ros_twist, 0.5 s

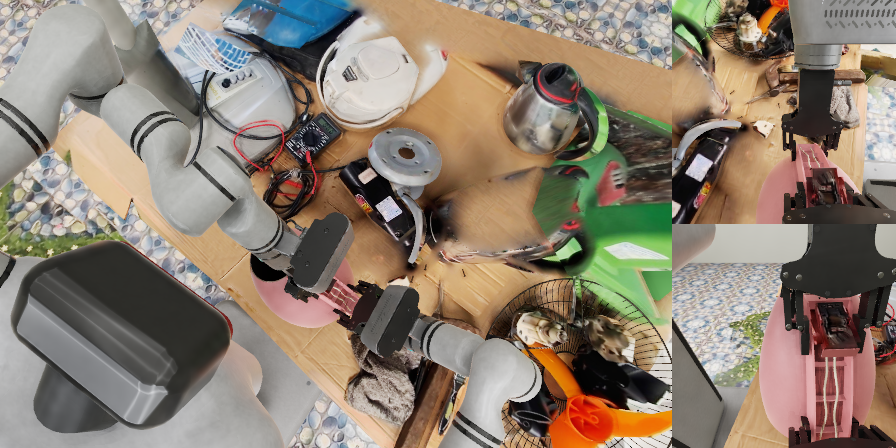R 227 -132 138, -7 68 -73, 100 9 0, 44. L 222 -77 218, 3 -36 -93, -100 -9 0, 43. Camera 158 -155 960, 20 14 -97, 57 -83 0

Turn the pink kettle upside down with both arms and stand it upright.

right_twist: {linear: {x: 0.015, y: 0.000, z: 0.058}, angular: {x: -0.14, y: -0.01, z: 0.02}}
right_gripper: {position: 0.000}
left_twist: {linear: {x: 0.010, y: 0.031, z: 0.028}, angular: {x: -0.12, y: -0.01, z: 0.02}}
left_gripper: {position: 0.000}
